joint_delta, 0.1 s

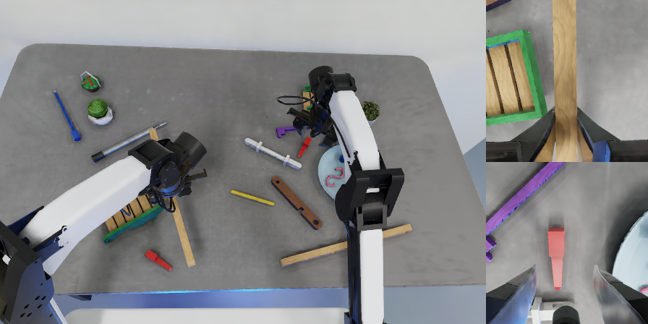R joints 7 143 141 -80 3 38, 507 -255 60, 8 -5 -100, -53 -85 0, 46. L joints -37 103 83 -60 -13 -55, 324 109 102, 24 8 -97, 34 -94 0, 16. Camera 3 -1 842, 48 -7 -88, -1 -100 8

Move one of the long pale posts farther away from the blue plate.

R485414371537483535501 L539447466481502509484
